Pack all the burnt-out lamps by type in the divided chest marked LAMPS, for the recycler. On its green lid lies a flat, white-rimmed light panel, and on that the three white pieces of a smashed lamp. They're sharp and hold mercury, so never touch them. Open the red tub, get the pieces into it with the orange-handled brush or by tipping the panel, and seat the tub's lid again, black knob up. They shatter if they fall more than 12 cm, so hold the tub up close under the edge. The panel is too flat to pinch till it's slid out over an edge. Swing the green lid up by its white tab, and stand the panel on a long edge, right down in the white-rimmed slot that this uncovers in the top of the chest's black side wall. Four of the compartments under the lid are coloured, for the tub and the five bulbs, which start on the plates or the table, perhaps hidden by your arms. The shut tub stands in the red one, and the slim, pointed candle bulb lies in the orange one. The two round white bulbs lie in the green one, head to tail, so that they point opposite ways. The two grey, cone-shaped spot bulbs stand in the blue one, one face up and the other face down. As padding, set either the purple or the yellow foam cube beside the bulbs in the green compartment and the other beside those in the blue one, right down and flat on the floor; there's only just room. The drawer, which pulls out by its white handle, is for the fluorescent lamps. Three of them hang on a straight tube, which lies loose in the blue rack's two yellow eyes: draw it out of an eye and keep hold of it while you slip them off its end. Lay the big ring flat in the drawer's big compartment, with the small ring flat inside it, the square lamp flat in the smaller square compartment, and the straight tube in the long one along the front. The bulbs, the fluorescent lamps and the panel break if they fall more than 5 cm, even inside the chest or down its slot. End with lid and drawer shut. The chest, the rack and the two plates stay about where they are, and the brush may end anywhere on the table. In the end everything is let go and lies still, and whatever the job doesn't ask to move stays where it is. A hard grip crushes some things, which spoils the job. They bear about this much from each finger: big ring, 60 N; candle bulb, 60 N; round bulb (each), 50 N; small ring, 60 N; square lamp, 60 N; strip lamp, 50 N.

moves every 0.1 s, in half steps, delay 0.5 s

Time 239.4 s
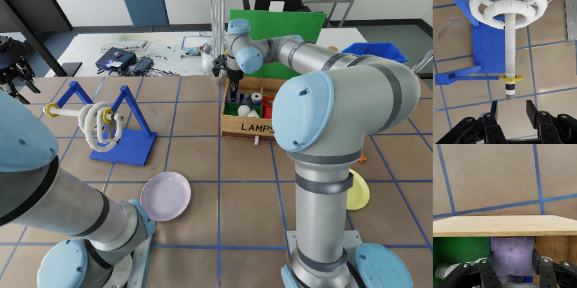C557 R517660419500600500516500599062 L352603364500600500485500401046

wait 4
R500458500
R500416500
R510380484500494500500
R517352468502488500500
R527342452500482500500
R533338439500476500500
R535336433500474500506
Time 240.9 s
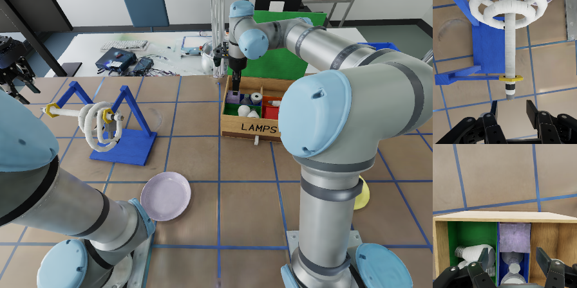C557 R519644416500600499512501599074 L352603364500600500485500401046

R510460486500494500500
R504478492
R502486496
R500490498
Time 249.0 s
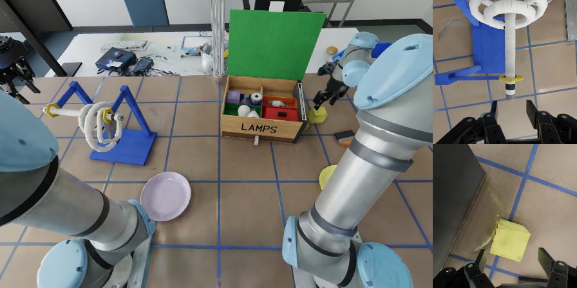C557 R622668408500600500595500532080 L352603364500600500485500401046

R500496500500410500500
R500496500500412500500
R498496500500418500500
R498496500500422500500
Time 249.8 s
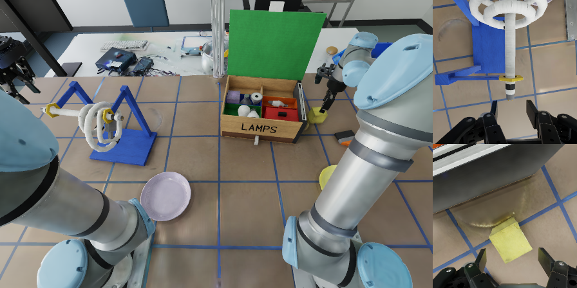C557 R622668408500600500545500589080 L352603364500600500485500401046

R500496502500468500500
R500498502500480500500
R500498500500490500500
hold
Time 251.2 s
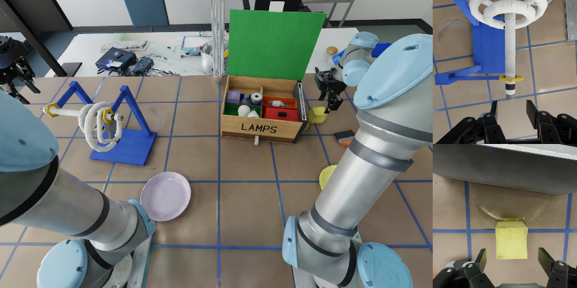C557 R622668408500600499500501600080 L352603364500600500485500401046

R500500500502574500500
R500500500502580500500
R500500500502584500500
R500498500500588500500
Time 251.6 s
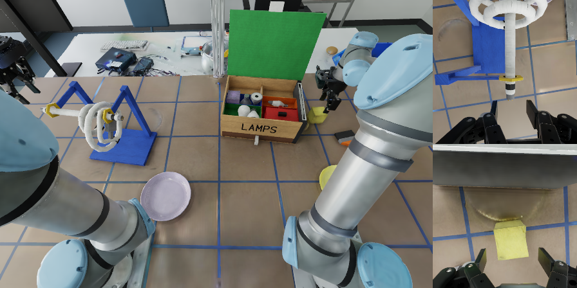C557 R622668408500600499514501599080 L352603364500600500485500401046

R500498502500590500500
R500498502500592500500
R500498502500592500500
R500498502500590500500
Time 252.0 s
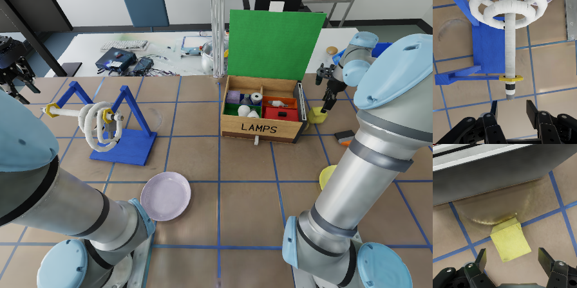C557 R622668408500600500538501592080 L352603364500600500485500401046

R498498502500586500500
R498500502500582500500
R498500502500578500500
R498500500500570500500
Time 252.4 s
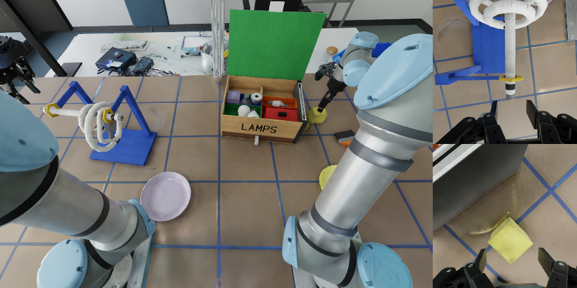C557 R622668408500600500572500569080 L352603364500600500485500401046

R498500500500562500500
R500500500500554500500
R500500502500544500500
R500500502500532500500
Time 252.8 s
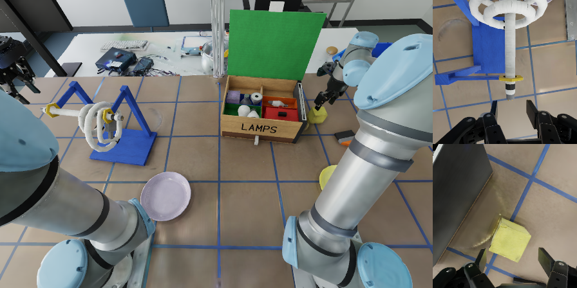C557 R622668408500600500592500539080 L352603364500600500485500401046

R500500502500520500500
R500500502500512500500
hold
hold
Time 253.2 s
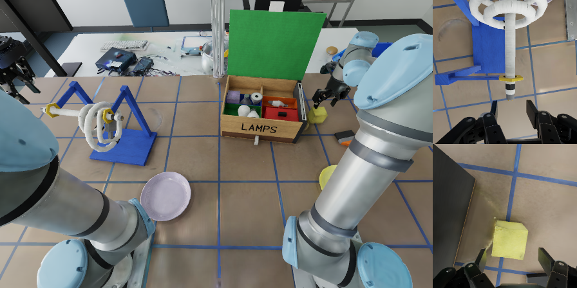C557 R622668408500600500599500513080 L352603364500600500485500401046

hold
hold
hold
hold
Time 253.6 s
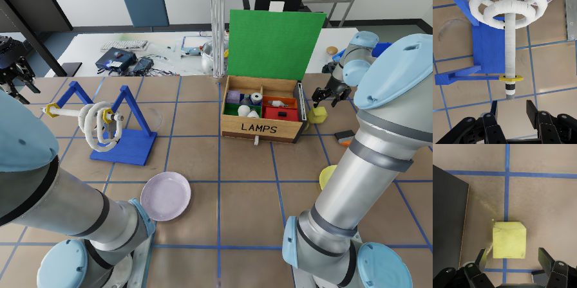C557 R622668408500600500600500503080 L352603364500600500485500401046

R498500500500498500500
R498500500500492500500
R498500500500484500500
R498500500500474500500
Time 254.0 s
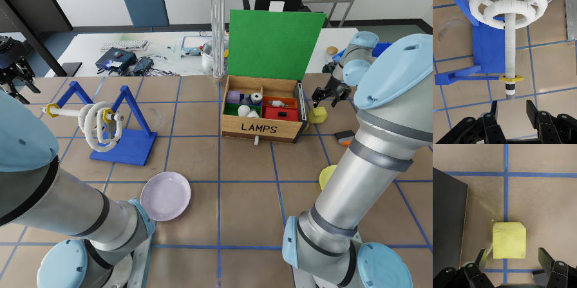C557 R622668408500600500600500501080 L352603364500600500485500401046

R500500498500462500500
R500500498500452500500
R500500498500442500500
R500500498500434500500
R498500498500428500500
R498500498500422500500
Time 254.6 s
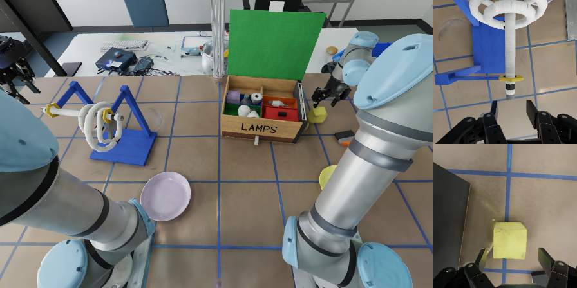C557 R622668409500600500600500505080 L352603364500600500485500401046

R498500498500416500500
R498500498500412500500
R498500498500410500500
R498500498500408500500
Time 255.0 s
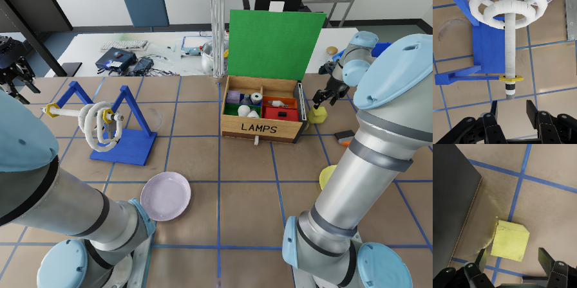C557 R622668409500600500596500529080 L352603364500600500485500401046

R498498498500408500500
R498498500500410500500
R498498498500414500500
R498498500500418500500
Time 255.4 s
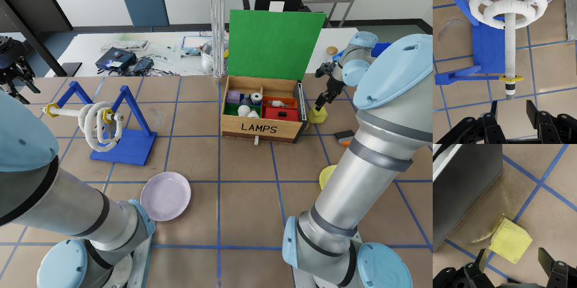C557 R622668409500600500580500559080 L352603364500600500485500401046

R498498500500424500500
R498498500500430500500
R498498500502438500500
R500498500502446500500
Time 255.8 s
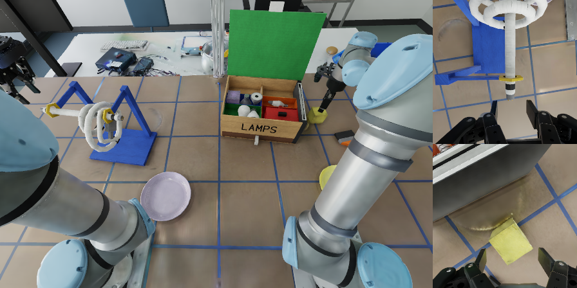C557 R621668409500600500556501583080 L352603364500600500485500401046

R500498500502456500500
R500498498500468500500
R500496498500480500500
R500496498500488500500
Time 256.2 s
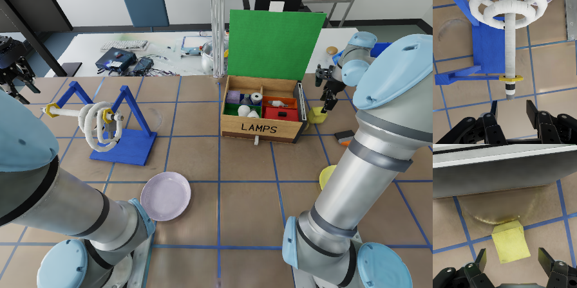C557 R621668408500600499526501597080 L352603364500600500485500401046

hold
hold
hold
hold
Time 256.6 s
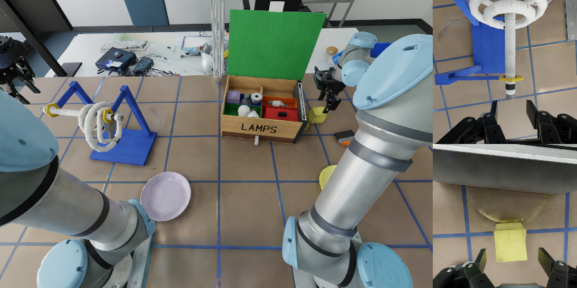C557 R621668409500600500505500600080 L352603364500600500485500401046

hold
hold
hold
hold
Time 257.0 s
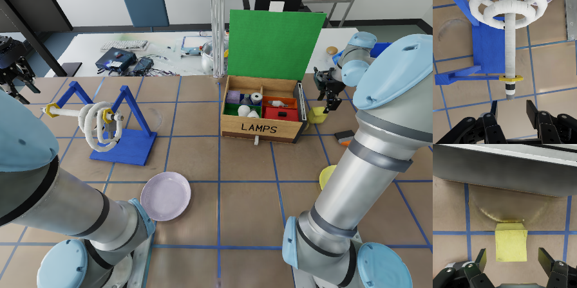C557 R621668408500600500500500600080 L352603364500600500485500401046

hold
hold
R500502500500502500500
R500502500500508500500
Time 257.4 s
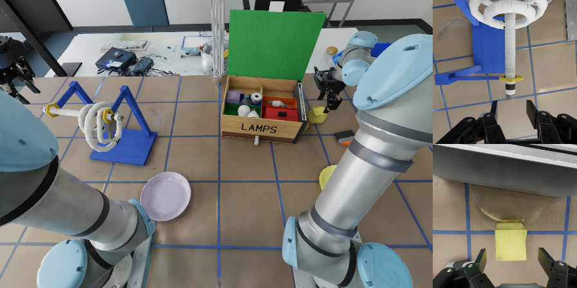C557 R621668408500600500499500600080 L352603364500600500485500401046

R500502500500516500500
R500502502500526500500
R500502502500536500500
R502500502500546500500
R502500502500556500500
R502500502500566500500
R502500502500572500500
R502500502500578500500
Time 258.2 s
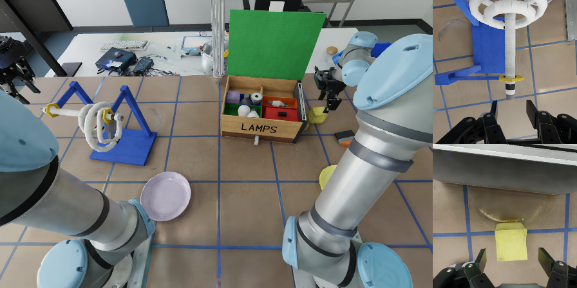C557 R621668408500600500505500600080 L352603364500600500485500401046

R502502502500584500500
R502502502500588500500
R504502502500590500500
R504502502500590500500
